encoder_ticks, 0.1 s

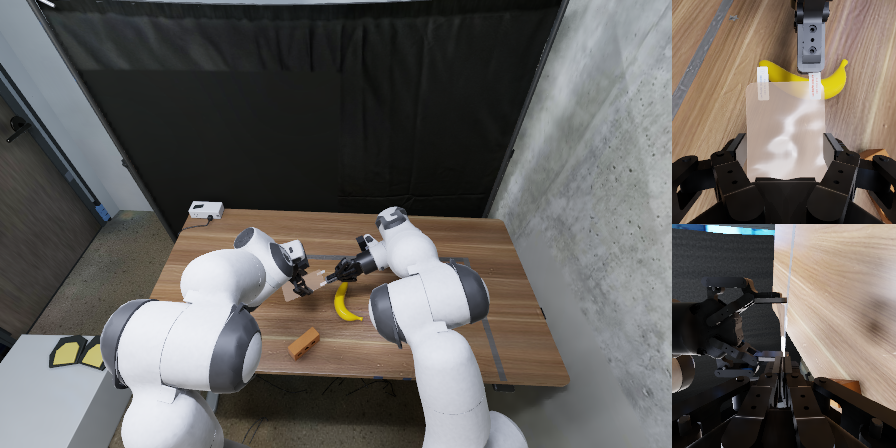R joints 30 35 -30 -108 79 84 -97, 528 12 172, -28 90 -32, 6 -32 -95, 2. L joints -15 7 4 -135 -49 146 57, 524 96 152, 13 -45 -88, -96 -30 1, 65. Camera -75 18 1103, 67 -2 -74, -1 -100 2
2389,2447,1704,814,2949,3000,945,2,1876,2124,2098,509,1492,3706,2697,65

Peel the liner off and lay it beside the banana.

2389,2448,1703,817,2941,2995,945,0,1877,2129,2098,512,1493,3709,2701,54
